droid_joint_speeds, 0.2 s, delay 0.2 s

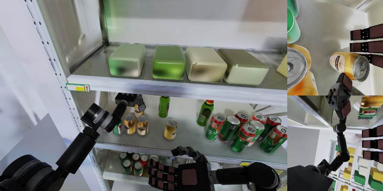R joints 103 -97 -78 -105 40 106 99, 412 -108 132, 86 52 1, -49 81 -33, 84, tips -29 89 163, -4 178 202, -5 203 177, -4 221 147. L joints 29 105 112 46 28 -21 142, 778 24 110, 30 -88 -37, -85 -42 31, 46, tips -27 -96 160, -16 -165 175, -36 -164 135, -35 -181 106. Torso joints 161. Base. Camera 105 0 685, 81 -1 -59, 0 -100 1

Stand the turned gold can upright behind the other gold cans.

[0.00, 0.00, 0.00, 0.00, 0.00, 0.00, 0.00, 0.28, 0.000, 0.000, 0.000, 0.000, 0.000, 0.000, 0.000, 0.000, 0.000, 0.000, 0.000, 0.000, 0.06, 0.00, -0.02, -0.04, 0.13, 0.07, -0.09, 0.63, 0.000, 0.000, 0.000, 0.000, 0.000, 0.000, 0.000, 0.000, 0.000, 0.000, 0.000, 0.000, 0.000, 0.000, 0.000, 0.00]
